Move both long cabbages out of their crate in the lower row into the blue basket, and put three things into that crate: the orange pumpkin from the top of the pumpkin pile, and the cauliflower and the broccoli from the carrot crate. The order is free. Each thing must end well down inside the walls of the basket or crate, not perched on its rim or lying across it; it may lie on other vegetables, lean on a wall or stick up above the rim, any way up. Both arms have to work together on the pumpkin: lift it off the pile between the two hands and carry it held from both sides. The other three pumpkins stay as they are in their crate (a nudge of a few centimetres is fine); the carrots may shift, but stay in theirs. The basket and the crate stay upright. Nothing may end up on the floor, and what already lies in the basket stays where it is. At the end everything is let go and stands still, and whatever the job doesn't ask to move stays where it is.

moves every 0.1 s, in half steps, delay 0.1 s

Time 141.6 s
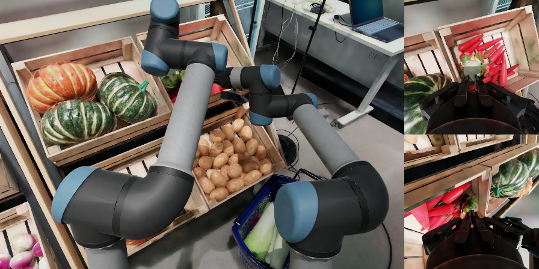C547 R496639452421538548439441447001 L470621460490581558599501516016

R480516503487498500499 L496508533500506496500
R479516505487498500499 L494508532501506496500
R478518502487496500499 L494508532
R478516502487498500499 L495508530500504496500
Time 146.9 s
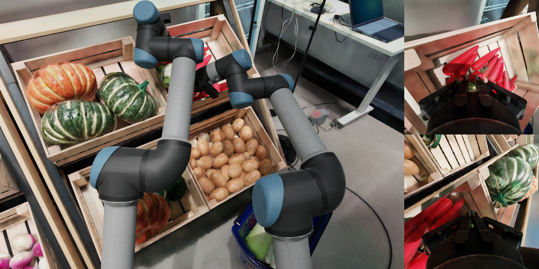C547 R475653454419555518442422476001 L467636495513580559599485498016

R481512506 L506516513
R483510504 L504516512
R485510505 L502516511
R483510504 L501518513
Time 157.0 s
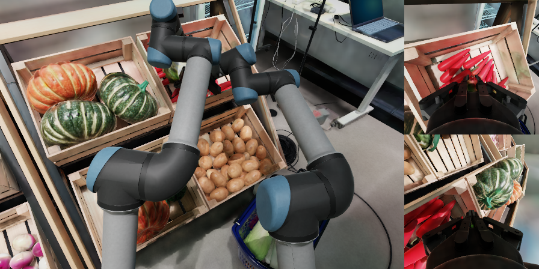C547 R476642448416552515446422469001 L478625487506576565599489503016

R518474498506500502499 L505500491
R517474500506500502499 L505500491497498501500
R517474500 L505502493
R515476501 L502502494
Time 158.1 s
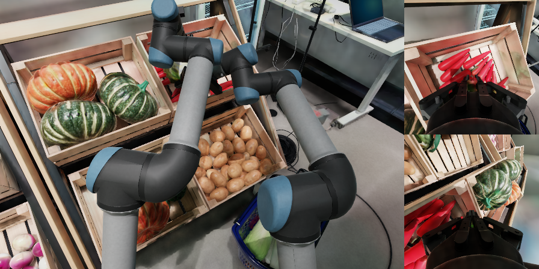C547 R477642447416552515447422468001 L478625486506576565599489504016

R512476502 L502502494
R512476502 L502502494
R519472494506500502499 L507496488500498500500
R525468486507498503499 L510490478502496501500
R528466483508496501499 L512488475
R524468481508496501499 L511488472500496500500
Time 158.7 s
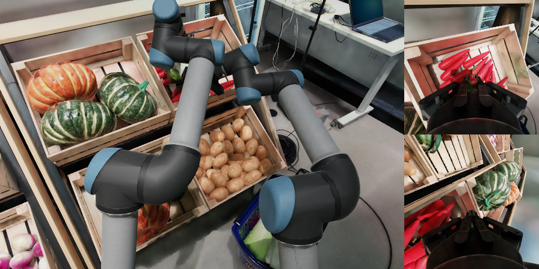C547 R479640445415551514448422466001 L479623484504575566599489506016

R525470479508496501499 L509490471500494500500
R527468474507496503499 L508490467502492501500
R527468474508494501499 L508488467502494501500
R524470475506496500499 L510490467503494499500
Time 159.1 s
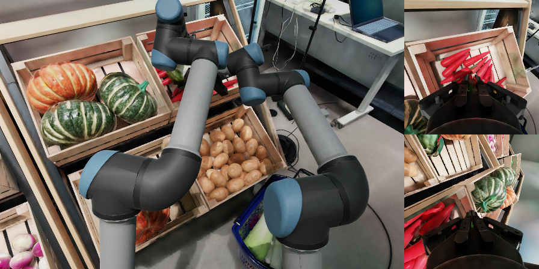C547 R481639440415551512449423462001 L480621479502573568599489510016

R523474474506496500499 L508494467
R521478474506496500499 L505496465503494499500
R519478471508494501499 L503496463502494501500
R519478471508494501499 L503496463502492501500
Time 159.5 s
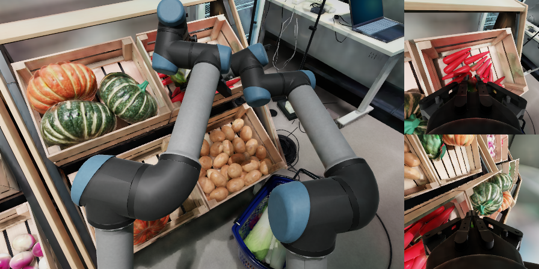C547 R483638435415551510450424459001 L481619474500572570598488513016

R518478470506494500499 L503498463500494500500
R517478478506496502499 L502500471
R514482480506496502499 L501502470501496498500
R513482477506496500499 L501504470501494498500
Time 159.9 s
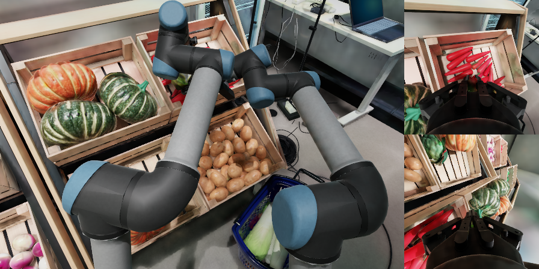C547 R485638431414551507452425456001 L480618469498571570598487516016

R511484470507494498499 L499504463503492499500
R511482470506494500499 L499504463501494498500
R511484470508494501499 L499506463501494498500
R511482472506494500499 L500506466501494498500
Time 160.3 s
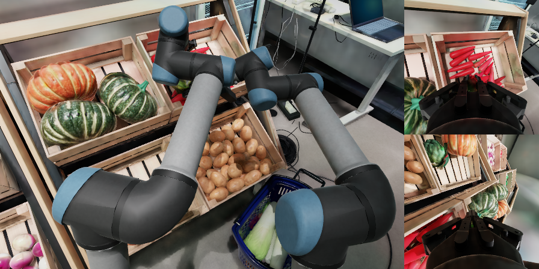C547 R486639426415552505453426452001 L479618463495569572597486520016

R511484472506494500499 L500508466500494500500
R508486473506494500499 L498508465501494498500
R507486471508494501499 L496510464501494498500
R506486472506494500499 L496510464501494498500
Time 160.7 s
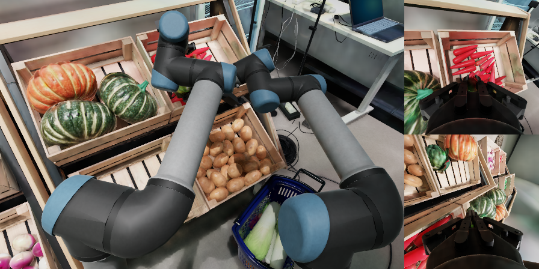C547 R486640421415553502454428449001 L478619457493568573596484525016

R505486470506494500499 L498510465500494500500
R505488470506494500499 L498510465501494498500
R503486475506496500499 L500510472
R502486477506496500499 L497512473501496498500
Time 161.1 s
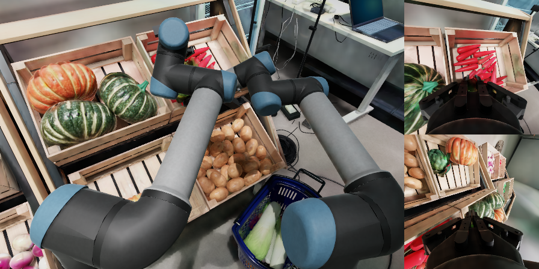C547 R487641416415553500455429446001 L477619452490567574594483528016

R500488477506494500499 L498514471
R501490470506494500499 L496514466501494498500
R501490470506494500499 L496514466
R501490470506494500499 L496516466501494498500
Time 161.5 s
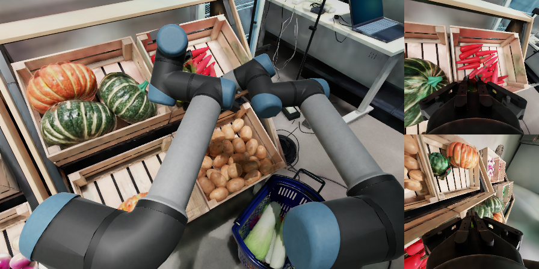C547 R487642412416554498456430444001 L475621447489566574593481531016

R500490472508492501499 L496516466501494498500
R499490474506494500499 L497514469501494498500
R497490473506494500499 L497514469501494498500
R497492473506494500499 L495516468
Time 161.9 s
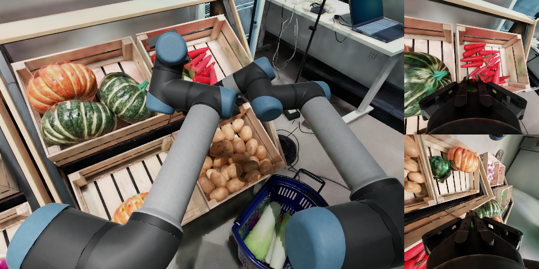C547 R487644408417555495458431441001 L473622442486565575592480534016

R498492471508494501499 L493518467501494498500
R497492473508494501499 L495520468
R495492473506494500499 L495518468501494498500
R495492473506492500499 L495518468501494498500
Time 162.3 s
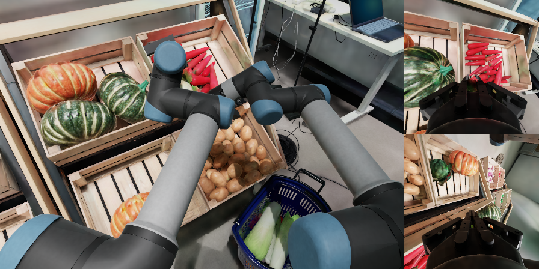C547 R486646404418556493460433438001 L471624436484564575590478537016

R495492473506494500499 L493518467501494498500
R497490480506494500499 L497516475
R497490480506496500499 L496516477499496497500
R495492479506494500499 L496518477
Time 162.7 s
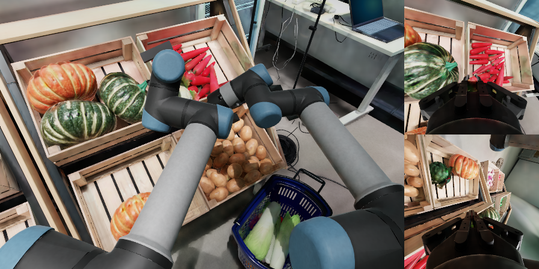C547 R485648400419557490461434435001 L469625432482563576589477540016

R494496476506494500499 L492520469501494498500
R494496476506492500499 L492520469501494498500
R494496476506494500499 L492520469501494498500
R492494476506494500499 L492520471501494498500
